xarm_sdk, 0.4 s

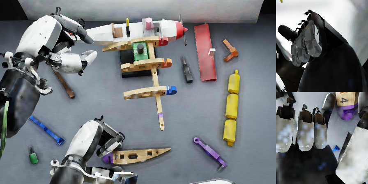R 347 104 15, 2 -26 -96, -100 -5 0, 41, tips 38 106 70, 40 40 77, 25 72 4, 40 72 -9, 54 69 -26. L 542 152 197, 20 -98 -6, 96 18 22, 17, tips 31 -90 67, 31 -49 67, 17 -69 6, 31 -69 -8, 46 -70 -20. Camera 169 52 745, 44 0 -90, 0 -100 0
right.set_servo_cartesian([347.5, 103.6, 14.7, -179.7, -15.3, -86.9])
right.set_gripper_position(351)
right.move_thumb(37.8, 105.5, 70.3)
right.move_index(40.1, 40.5, 77.4)
right.move_middle(25.1, 72.4, 4.1)
right.move_ring(39.5, 72.3, -8.6)
right.move_little(54.5, 68.8, -25.6)
left.set_servo_cartesian([542.4, 152.4, 196.6, 105.5, 77.1, 26.7])
left.set_gripper_position(148)
left.move_thumb(31.0, -89.9, 67.2)
left.move_index(30.8, -49.0, 67.4)
left.move_middle(17.4, -68.8, 5.9)
left.move_ring(31.5, -69.0, -7.6)
left.move_little(45.9, -69.7, -20.4)

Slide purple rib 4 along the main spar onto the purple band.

right.set_servo_cartesian([347.2, 103.5, 12.6, -179.7, -14.8, -86.9])
right.set_gripper_position(125)
right.move_thumb(38.0, 103.0, 69.9)
right.move_index(40.2, 42.2, 76.8)
left.set_gripper_position(204)
left.move_thumb(31.0, -89.8, 67.2)
left.move_index(30.8, -49.3, 67.3)
